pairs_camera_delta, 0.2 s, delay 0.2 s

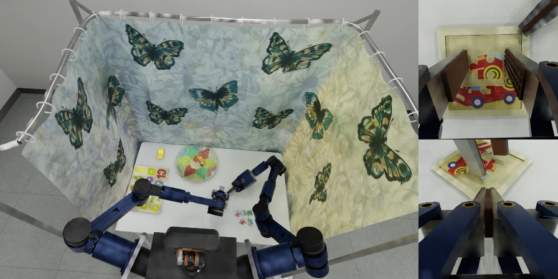R 127 325 1440, -70 63 33, -44 -75 50, 0. L 69 344 1419, 5 25 97, 97 20 -11, 38. Camera 1390, 2 -57 -82

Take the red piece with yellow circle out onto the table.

R: position x=+1 y=+2 z=+0 rotation rx=-0.3 ry=+0.4 rz=-0.5 | L: position x=+0 y=+1 z=+2 rotation rx=+0.0 ry=+0.0 rz=+0.1 grip=+1
